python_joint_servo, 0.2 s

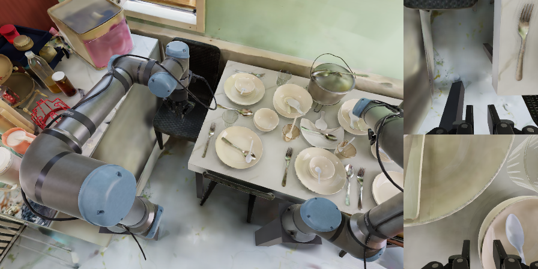R joints -119 -104 -114 -52 83 -14, 368 -781 73, -4 -14 -99, -26 -95 14, 28. L joints -105 -88 -103 -89 91 1, 375 149 233, -14 4 -99, -27 -96 0, 19. Camera -177 30 1049, 49 2 -87, 5 -100 0
right.servo_j([-2.074, -1.809, -1.990, -0.907, 1.443, -0.238])
right.gripper.move(0.028)
left.servo_j([-1.828, -1.530, -1.803, -1.547, 1.584, 0.010])
left.gripper.move(0.019)

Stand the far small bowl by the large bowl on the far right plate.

right.servo_j([-2.079, -1.831, -2.005, -0.870, 1.441, -0.242])
right.gripper.move(0.025)
